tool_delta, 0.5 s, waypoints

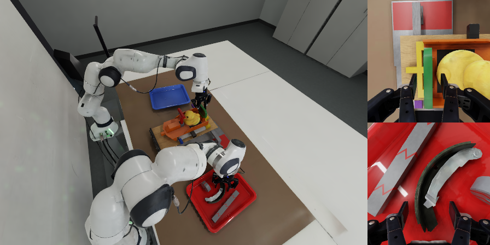R 223 932 236, -9 94 -34, -96 1 28, 66. L 122 735 679, 12 97 -20, -90 2 -43, 42. Camera 951, 0 79 61, 100 0 0

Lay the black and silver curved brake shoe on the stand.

R501503499499499500499 L495501446499500500501
